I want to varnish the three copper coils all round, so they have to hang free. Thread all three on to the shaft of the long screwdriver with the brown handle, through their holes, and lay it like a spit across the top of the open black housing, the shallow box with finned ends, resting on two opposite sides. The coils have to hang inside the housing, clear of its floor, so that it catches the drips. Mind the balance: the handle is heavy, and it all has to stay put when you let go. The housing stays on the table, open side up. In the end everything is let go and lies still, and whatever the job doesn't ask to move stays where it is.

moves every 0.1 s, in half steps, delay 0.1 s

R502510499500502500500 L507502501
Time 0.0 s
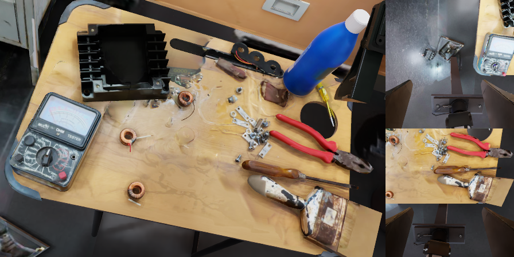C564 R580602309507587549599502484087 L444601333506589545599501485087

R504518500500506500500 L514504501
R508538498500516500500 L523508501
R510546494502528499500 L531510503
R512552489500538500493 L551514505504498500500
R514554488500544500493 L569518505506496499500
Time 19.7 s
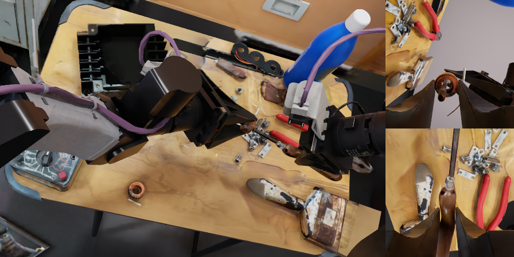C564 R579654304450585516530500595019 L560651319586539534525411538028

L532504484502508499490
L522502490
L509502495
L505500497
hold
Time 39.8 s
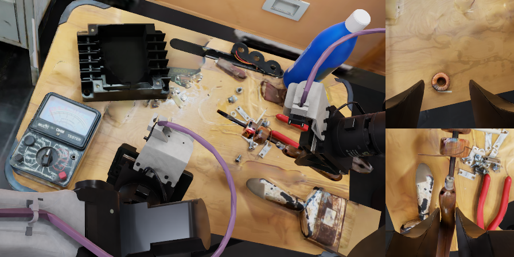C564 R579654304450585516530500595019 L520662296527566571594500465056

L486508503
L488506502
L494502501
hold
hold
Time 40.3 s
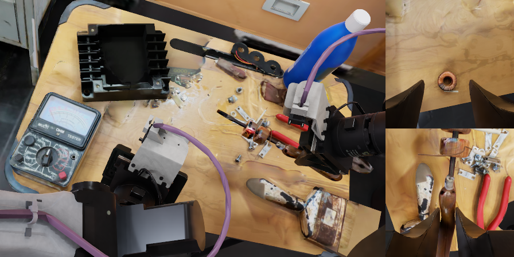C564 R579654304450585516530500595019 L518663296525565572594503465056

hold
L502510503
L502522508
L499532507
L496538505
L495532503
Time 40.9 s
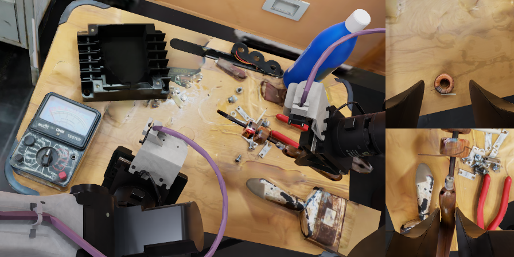C564 R579654304450585516530500595019 L519666296526564572594501465056

L498524504
L498522504
L498524504
L498526504
L498524504
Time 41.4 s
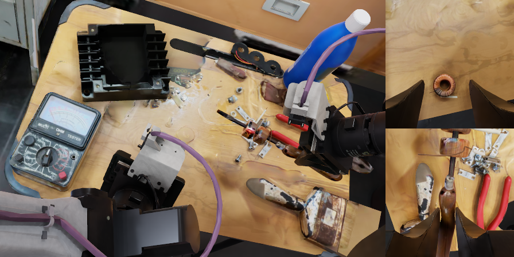C564 R579654304450585516530500595019 L519670296526564572593502464056

L497516502
L497510502
L498508504
L499508503
L499508503
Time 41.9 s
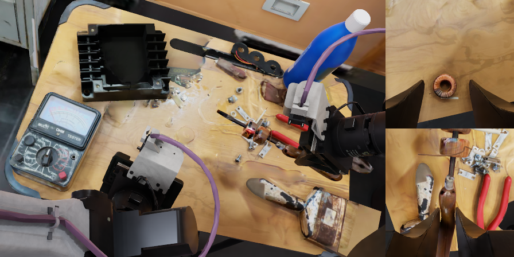C564 R579654304450585516530500595019 L519672296526565572593502464056

L499506503
hold
hold
hold
hold
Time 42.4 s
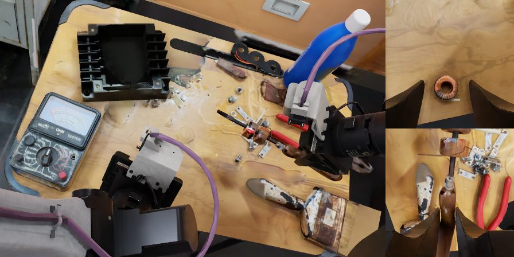C564 R579654304450585516530500595019 L519673297525565572594503465056

hold
hold
L500498500500500500460
L500498500500500500460
L500498500500500500476
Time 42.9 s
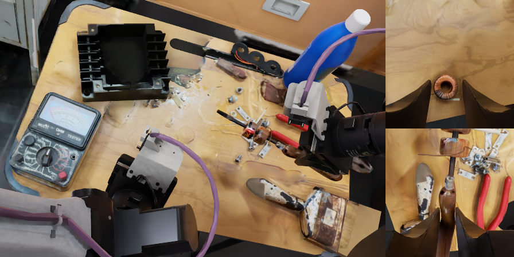C564 R579654304450585516530500595019 L519673296525565571594502465033

L500498500500500500487
L501498502500500500487
L501498502500500500487
L501486502498498497490
L502474503497498495490
L506458510489494481490
L517444513482490464490
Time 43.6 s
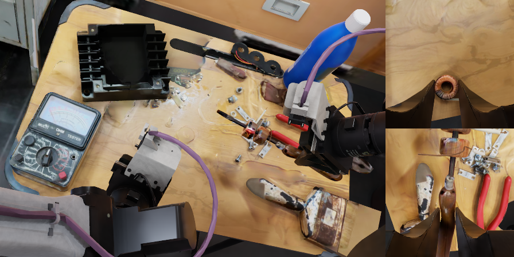C564 R579654304450585516530500595019 L517672297524567571594503465028

L522438519476488454490
L522446519473488453490
L522456522471488452490
L522462522469490453490
L524464526469492453490
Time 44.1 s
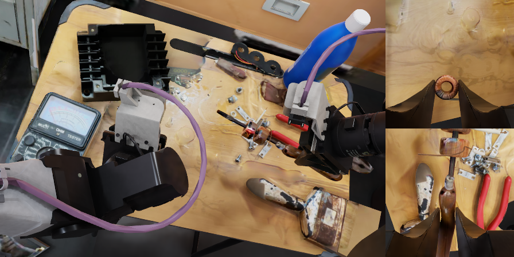C564 R579654304450585516530500595019 L520662304535568565594474477028

L528464525468492451490
L530466524468494451490
L531464526468494451490
L534464527468494451490
L537466529467494450490
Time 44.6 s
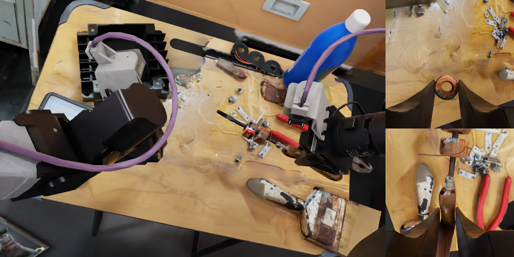C564 R579654304450585516530500595019 L523657314548566558584445493028

L542468529467494450490
L544470528465494451490
L545468527467494450490
L549462530469494449490
L548462528468492447490
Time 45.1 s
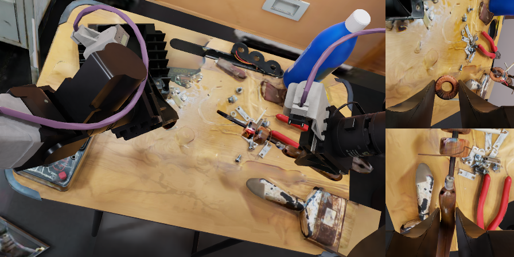C564 R579654304450585516530500595019 L527656322561560552564424511028

L546464525466492448490
L545466518466492448490
L542470513465492451490
L540474505465492451490
L537482497465492453490
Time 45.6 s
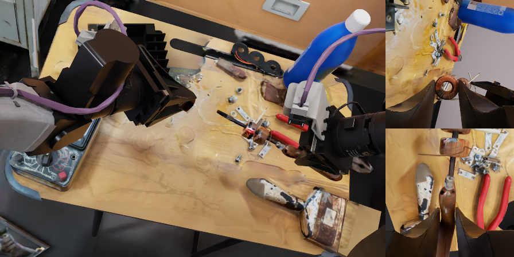C564 R579654304450585516530500595019 L534652328574546549537412529028

L533492488471498468490
L523506480477502483490
L523502480486506492490
L525496479492508493490
L529494479494510494490
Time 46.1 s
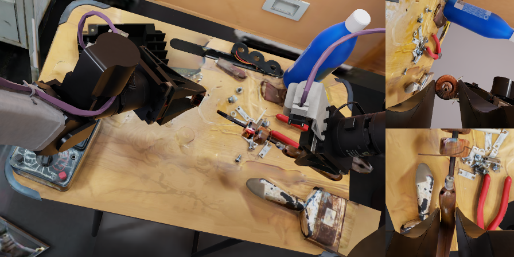C564 R579654304450585516530500595019 L538652329578541547522411541028

L532492480497510495490
L530486483499508494490
L527480487501508493490
L524478493501506493490
L522478494501506493490
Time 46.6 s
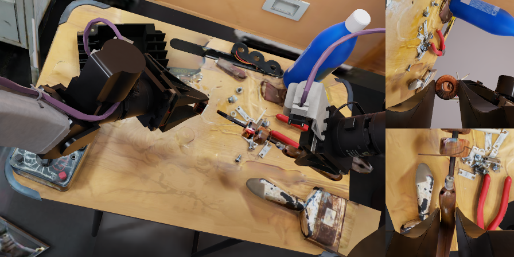C564 R579654304450585516530500595019 L540654327579542544523412542028

L522478494501506493490
L521480493501506493490
L517484493499504494490
L509490495
L505494497
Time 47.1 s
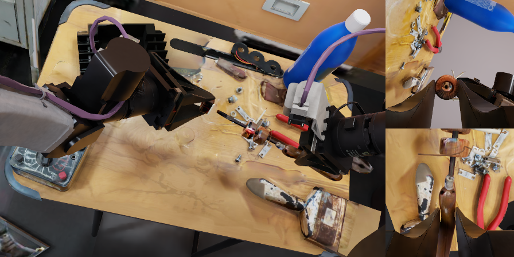C564 R579654304450585516530500595019 L542652327581540543522412541028

L503496501
hold
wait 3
L504504495501502502490
L507508492
L508508491
